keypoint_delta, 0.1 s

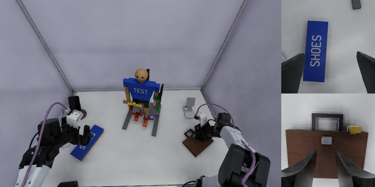R 357 765 378, -35 79 50, 82 0 57, 36. L -296 625 324, 30 56 77, 93 0 -36, 90. Camera 836, 0 72 69, 100 0 0

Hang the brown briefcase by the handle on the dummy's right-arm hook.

R495516509499502497507502500 L500500500496500502504500498
